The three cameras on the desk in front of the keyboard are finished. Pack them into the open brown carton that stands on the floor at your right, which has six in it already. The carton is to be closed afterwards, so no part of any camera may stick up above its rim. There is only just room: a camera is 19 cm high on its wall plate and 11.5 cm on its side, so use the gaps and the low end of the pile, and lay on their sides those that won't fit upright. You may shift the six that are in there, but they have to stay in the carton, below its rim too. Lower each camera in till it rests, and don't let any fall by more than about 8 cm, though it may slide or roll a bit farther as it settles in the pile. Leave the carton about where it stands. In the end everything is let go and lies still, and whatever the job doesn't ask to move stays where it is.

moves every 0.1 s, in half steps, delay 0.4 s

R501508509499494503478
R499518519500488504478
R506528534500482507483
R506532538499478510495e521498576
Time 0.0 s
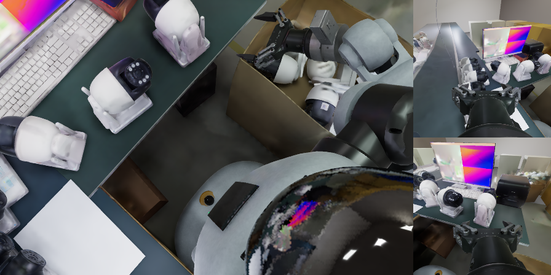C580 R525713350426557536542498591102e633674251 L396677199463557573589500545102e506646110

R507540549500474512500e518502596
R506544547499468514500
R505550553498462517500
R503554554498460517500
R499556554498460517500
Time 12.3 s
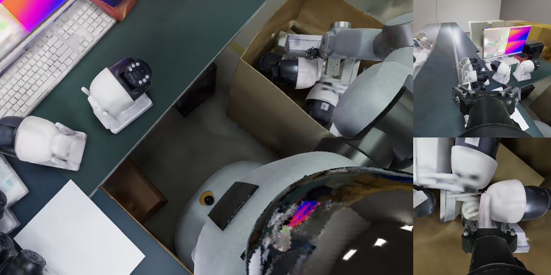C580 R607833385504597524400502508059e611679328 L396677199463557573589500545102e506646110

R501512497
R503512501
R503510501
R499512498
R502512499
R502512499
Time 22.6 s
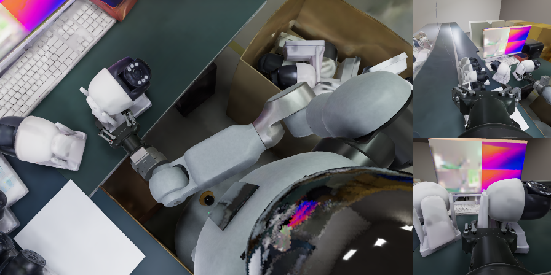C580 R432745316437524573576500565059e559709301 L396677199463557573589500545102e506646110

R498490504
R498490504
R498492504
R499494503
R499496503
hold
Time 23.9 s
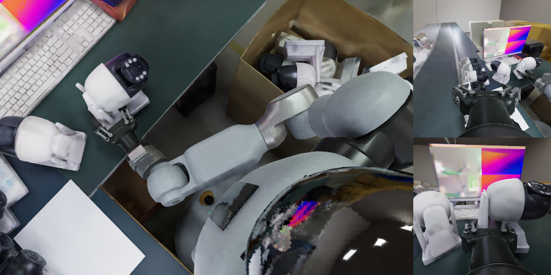C580 R431740317436523573576500565059e562709301 L396677199463557573589500545102e506646110

R560472592499486482490
R583476595499482478490
R595476593499480475490
R609478585501478474490e628402569
R615486574500476472490e626386559
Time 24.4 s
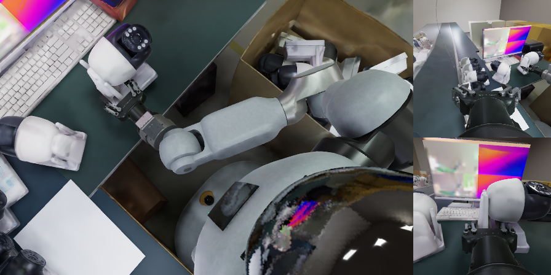C580 R439735333433532567569492572059e575703313 L396677199463557573589500545102e506646110

R625496564498476469490
R628496562500476468490
R632500556499476466490
R633506550501474465490
R635508546500472463490
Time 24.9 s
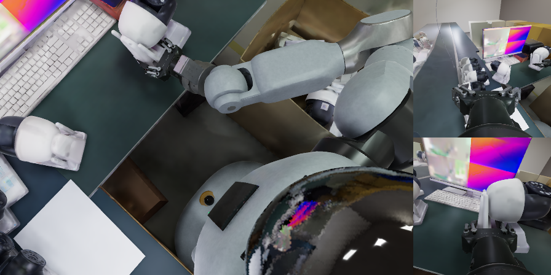C580 R464733353431550552549479585059e603679332 L396677199463557573589500545102e506646110

R639510544500474463490
R638510543500474463490
R641516543500474463490
R643520540499474462490
R645522539500474461490
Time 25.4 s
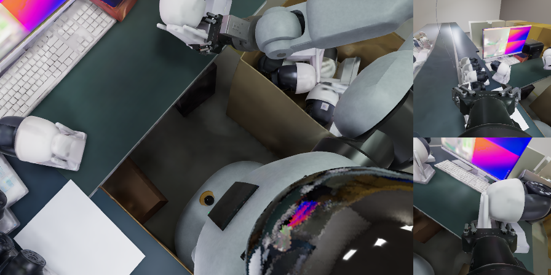C580 R496734364438571534518471594059e622638341 L396677199463557573589500545102e506646110

R643524535500476463490e477410497
R644526532500476463490e470422501
R644528530499474462490
R642526529498476464490
R639528528499478466490
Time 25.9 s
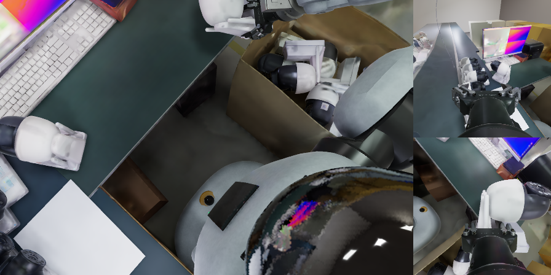C580 R530738371457588519484472595058e623609339 L396677199463557573589500545102e506646110

R644532525499478466490
R644536521499478466490
R644538521499480466490
R637542520499482470490
R633548518498484473490
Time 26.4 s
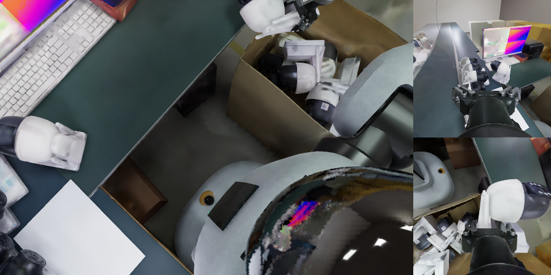C580 R564745376482598510454483587058e618597340 L396677199463557573589500545102e506646110

R617552515498486476490
R604552516497488479490
R579550517498492485490
R564550518499494487490
R544544516501496490490
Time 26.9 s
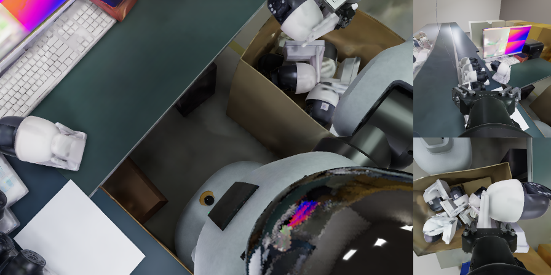C580 R596756381506599508435498576058e615600343 L396677199463557573589500545102e506646110

R529540513500498493490
R518520511
R510506506
R507498505
R508498502
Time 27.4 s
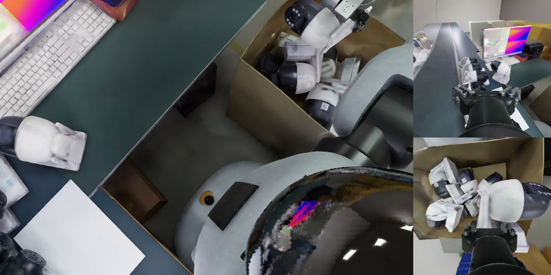C580 R611768384517598508428507569058e619613344 L396677199463557573589500545102e506646110

R508498502
R507500500
R505500501
hold
hold
hold
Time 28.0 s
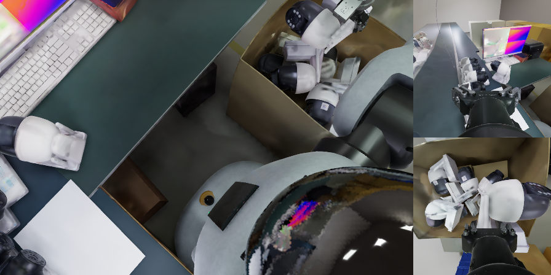C580 R612770385518598508428507570058e620616344 L396677199463557573589500545102e506646110

hold
R504514502500498500490
R506530503498494501490
R511552503496488505490
R513562506497484506490
R514576508497482506490
R509586508497480506490
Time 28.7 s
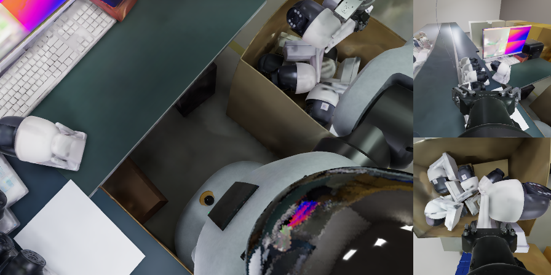C580 R613771386518598508428508569058e621619343 L396677199463557573589500545102e506646110

R501586506499490505490
R499580505
R496570505
R497564502
R498554501
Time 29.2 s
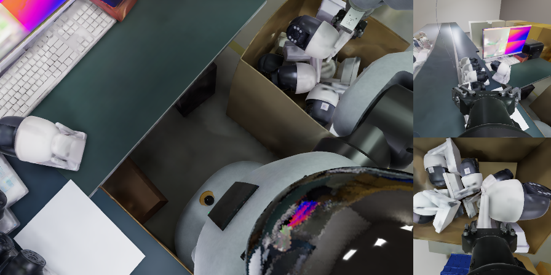C580 R616789386513599507417507556058e626638338 L396677199463557573589500545102e506646110

R497546499e489558481
R498536501e490546483
R496530500
R497516502
R495506503
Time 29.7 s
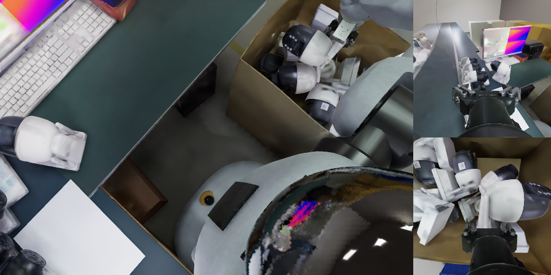C580 R616805387512599507417506556058e624656333 L396677199463557573589500545102e506646110

R496502498
R496502498
R496502498
R496502498
R496502498
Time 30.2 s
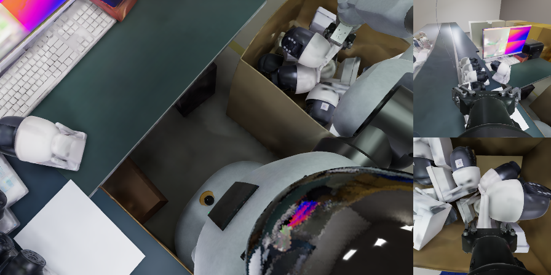C580 R617809387512599508418506556058e623663331 L396677199463557573589500545102e506646110

R496502498
R496500498
R496500498
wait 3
R500506500
R503510501
R503510501
R500500500
R500500500
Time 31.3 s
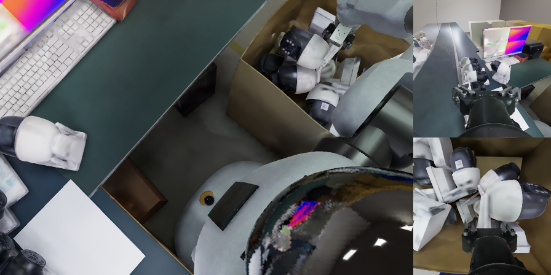C580 R616810387512599507417506556058e623663331 L396677199463557573589500545102e506646110

hold
hold
hold
hold
R503500501500500500521
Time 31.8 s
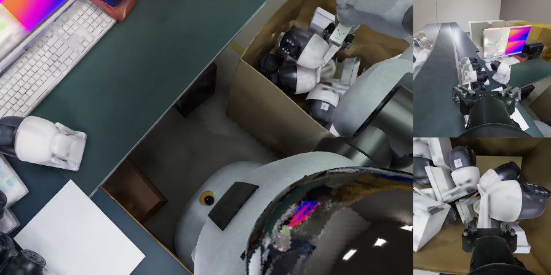C580 R616810387512599508417506556058e622664331 L396677199463557573589500545102e506646110

R502500499500500500521
R500500500500500500519
R501500502502500499506
hold
hold
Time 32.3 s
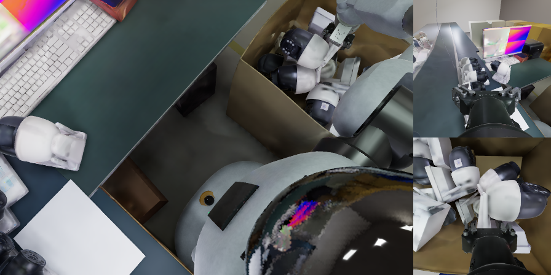C580 R616810388512599507417506556066e622664331 L396677199463557573589500545102e506646110

hold
hold
R499484498
R496468498
R495444499
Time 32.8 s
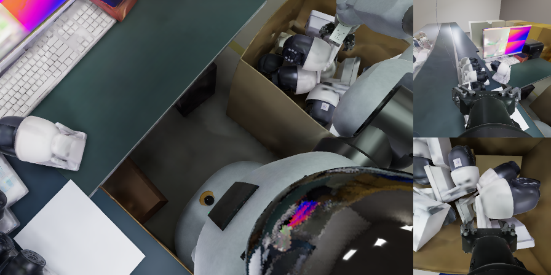C580 R616810388512599508417505556078e622663331 L396677199463557573589500545102e506646110

R491430496
R487412494
R482402489
R450408474491498508513
R421420456483498514513
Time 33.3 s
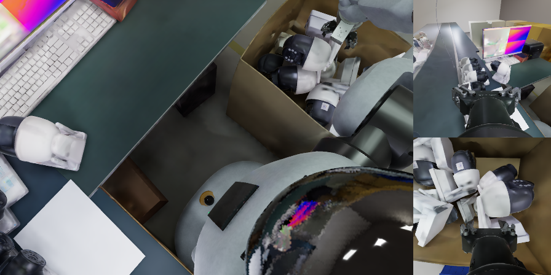C580 R615803387512599508418505557078e625655332 L396677199463557573589500545102e506646110

R400438443478500517509
R393450439478502517500
R382458436475502521500
R380460440475502524500
R377462444473504525500
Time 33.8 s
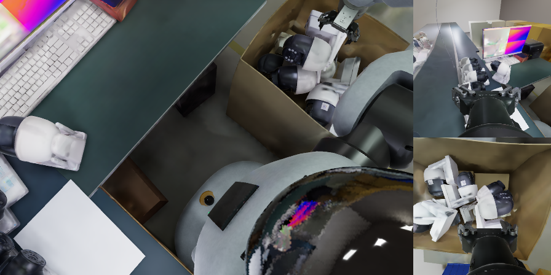C580 R604782380505600500418504557089e625632340 L396677199463557573589500545102e506646110

R377466444471504526500
R372468447470504529500
R374468450469506530500
R372468451469506530500e504608467
R372470454470506529500e494616466
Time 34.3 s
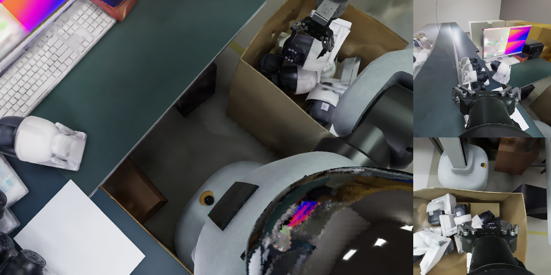C580 R576772363486596476419503558090e624631340 L396677199463557573589500545102e506646110

R367470454470508531500
R371468457469506530500
R372470459469506530500
R371472457469506530500
R373472456469506527500
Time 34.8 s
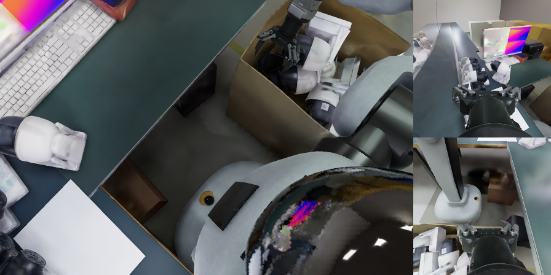C580 R545764348463579451421501561090e624653334 L396677199463557573589500545102e506646110

R371472457470504524500e432564502
R370472460474504522500e428556507
R374474462475504521500
R373472460477504520500
R371472461478504517500
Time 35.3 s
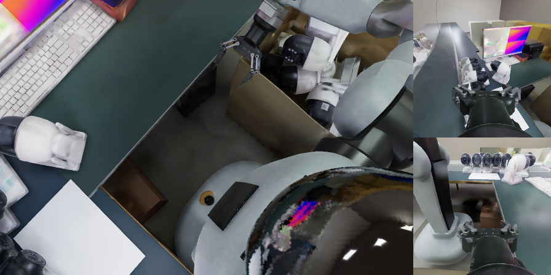C580 R513756336444551435424499565090e612675331 L396677199463557573589500545102e506646110

R371470464485502513500e416532507
R370472467491500508500e417520513
R370474467
R369474465
R376474466
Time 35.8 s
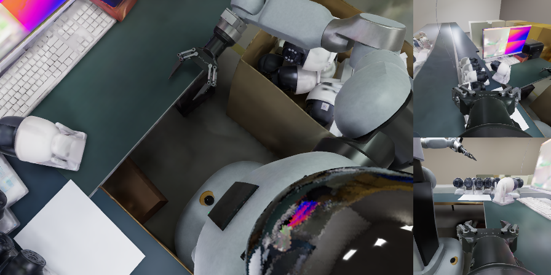C580 R481749326435527429426500567090e592689330 L396677199463557573589500545102e506646110

R382478469
R397484470
R409488470
R428496472e444498500
R440500472e453496499
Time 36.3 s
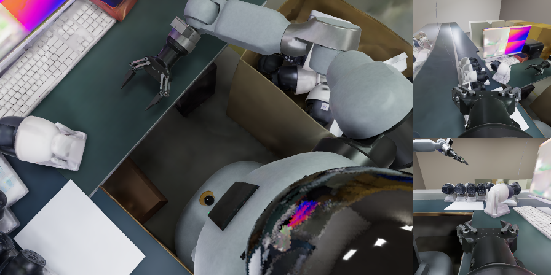C580 R450744317435523428426500567090e572694331 L396677199463557573589500545102e506646110

R458504476
R466502478
R484502488
R495500499
hold
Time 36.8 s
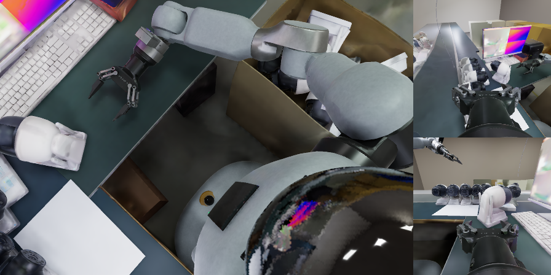C580 R431742310435523428426500567090e557694330 L396677199463557573589500545102e506646110

hold
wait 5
R477506481
R455512462500498500500
R458508460
R462508462
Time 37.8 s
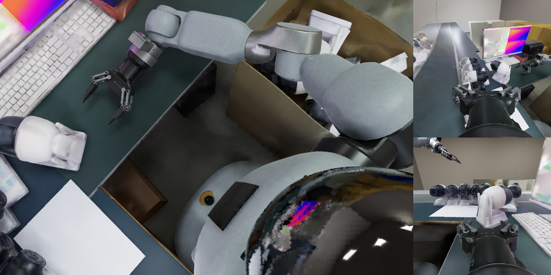C580 R427742308435523428426500567090e553695329 L396677199463557573589500545102e506646110

R460516459500498500500
R467510459
R465508460
R461514460500498500500
R467510459
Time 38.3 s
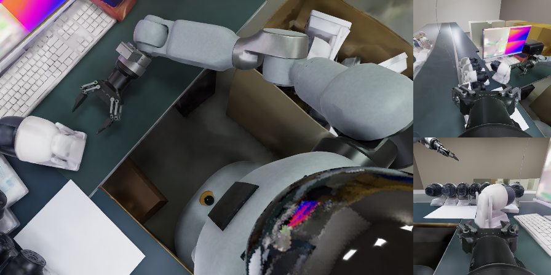C580 R419745301435523427425500566090e546695326 L396677199463557573589500545102e506646110

R471508466
R476512475e472490495
R476508470e470490496
R485506479
R487504485500498500500
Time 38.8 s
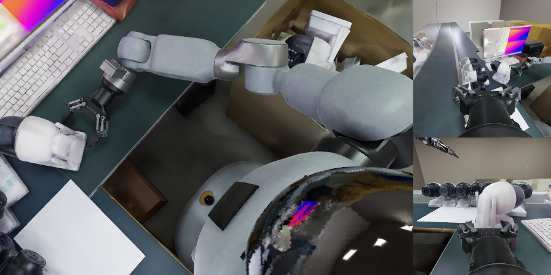C580 R411748291437523426424500565090e536695321 L396677199463557573589500545102e506646110

R487504485
R488502486
R495502491500500500460
R499500498500500500460
R499498498500500500464
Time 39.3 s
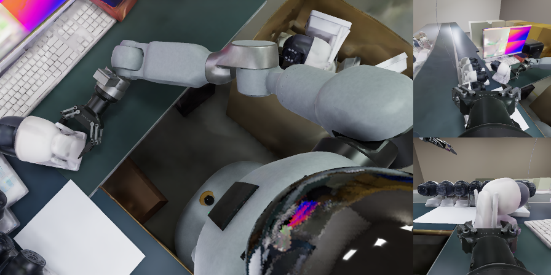C580 R406750286438523425423500564090e531694320 L396677199463557573589500545102e506646110

R499500498501500502469
R499500498501500502469
R499500498500500500469
R501500502500516500490
R505500504500534500490
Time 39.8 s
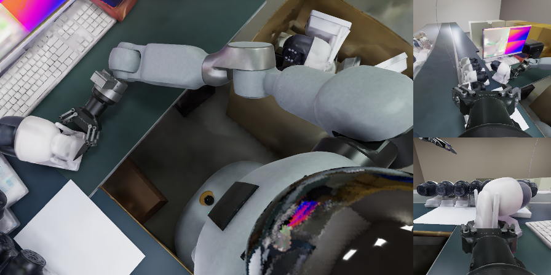C580 R405750284438523425423501564077e530694319 L396677199463557573589500545102e506646110

R518498499498540501490e619540503
R522498494498538501490e607532493
R523500491500536500490
R522500490500536500490
R516500491500520500490
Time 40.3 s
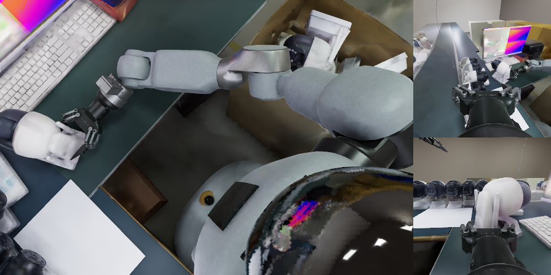C580 R404750286426523437435500576077e540698319 L396677199463557573589500545102e506646110

R510500490
R504500495
R502500496
R502500496
R502500496
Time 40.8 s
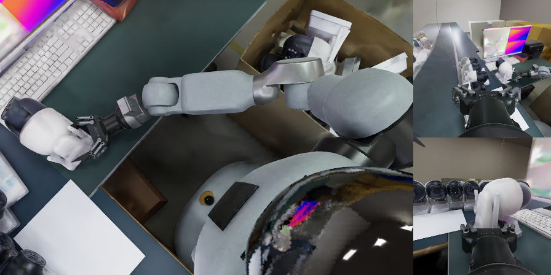C580 R407750286412523459458500591077e559704315 L396677199463557573589500545102e506646110

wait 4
R502502499498500501514
R500500500498500501510
R498502501500502500509
R498500504
hold
hold
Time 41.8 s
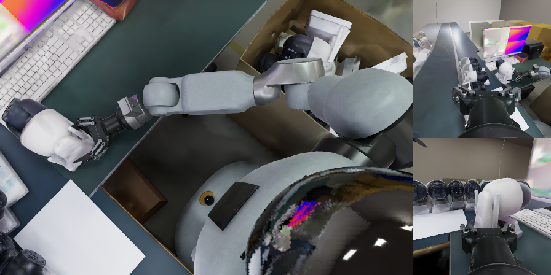C580 R408750285412523459457500590081e560704315 L396677199463557573589500545102e506646110

hold
R500500500500486500500
R502498496500474500500
R500498504500470500500
R501502502500470500500
R500504504502470499494
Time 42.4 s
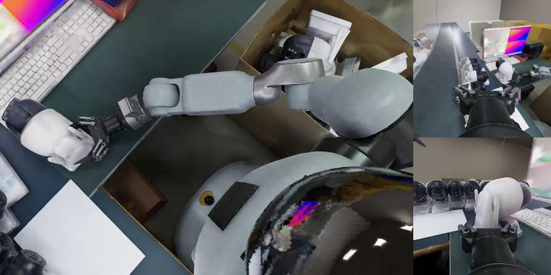C580 R408750285412523457456500590086e559704315 L396677199463557573589500545102e506646110

R499502503502470499494
R498502504500470500493
R500504504500472500500
R498506508502486499500
R496504509
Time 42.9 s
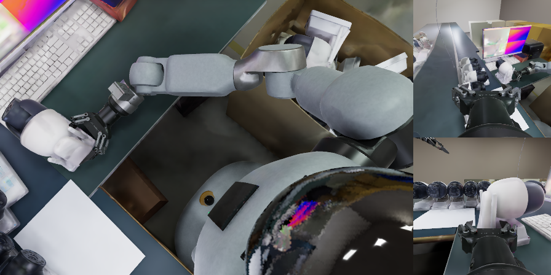C580 R410749283428522434433501574084e547699321 L396677199463557573589500545102e506646110

hold
hold
hold
R500500500500498500460
R500500500500498500460
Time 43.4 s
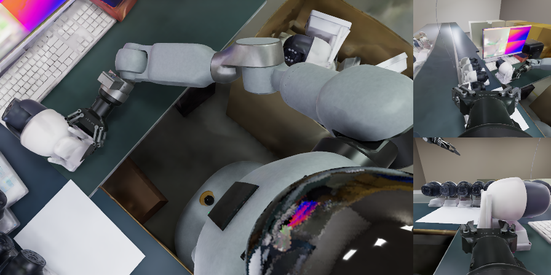C580 R410749284438522424423500563079e535694322 L396677199463557573589500545102e506646110

R498498501500500500466
R501500497500500500477
R501500497500500500477
R501500497500500500477
R501490497
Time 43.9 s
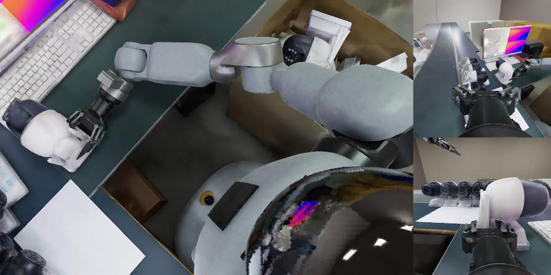C580 R410749284439522424422500563059e534694322 L396677199463557573589500545102e506646110

R499480498
R498456501
R496434505e525486534
R495448503e515488526
R497474502
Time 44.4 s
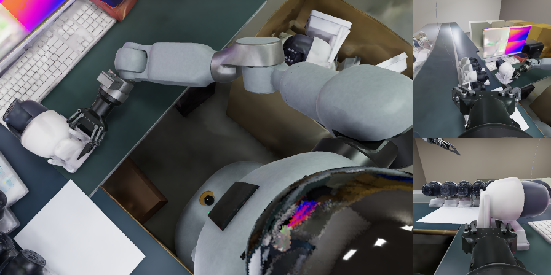C580 R410749283439523424422501563059e535694323 L396677199463557573589500545102e506646110

R497492502
R497492502
R495492503
R496492505
R498494504
